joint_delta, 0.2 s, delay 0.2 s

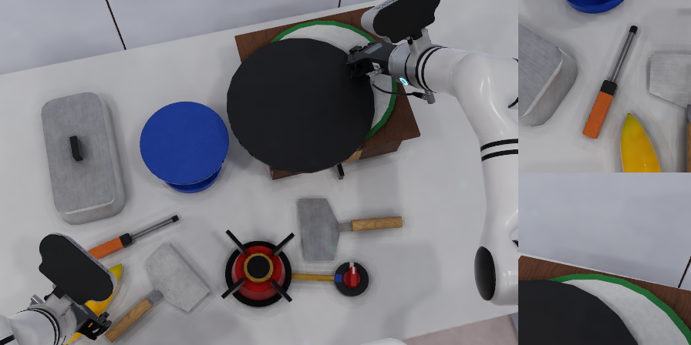R joints 44 116 -51 -58 -157 -62 146, 563 -247 132, 61 20 -77, 31 -95 0, 0. L joints -37 -65 154 113 136 54 -204, 291 237 84, 26 -8 -96, -79 -60 -17, 51. Camera 109 27 1024, 32 -8 -94, -25 -97 0

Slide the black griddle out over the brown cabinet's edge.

R479546480429469480536500 L519527462425321357557501
